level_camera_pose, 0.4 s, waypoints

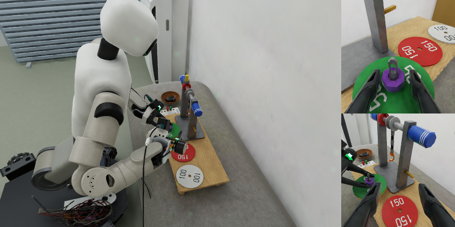R 10 584 576, 39 20 90, 92 -3 -39, 46. L -13 711 726, 84 29 -47, -49 1 -87, 36. Camera 827, 0 66 75, 100 0 0
R503646394539520590592497461046 L497678432584529453451501413036

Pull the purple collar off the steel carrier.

L497679432574534442438500422036
